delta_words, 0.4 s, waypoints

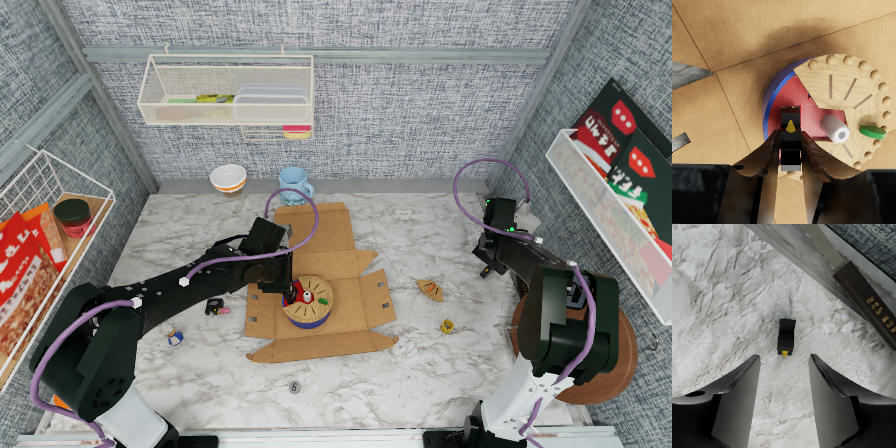R 432 723 498, 55 71 44, 62 0 -78, 40. L -108 722 411, 30 84 46, 95 -26 -15, 16. Camera 806, 1 76 65, 100 -1 0

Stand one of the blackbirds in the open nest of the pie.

R right 0 tipaway 0 close 1 L right 4 down 11 near 1 tipaway 1 ccw 1 tipleft 10 close 16
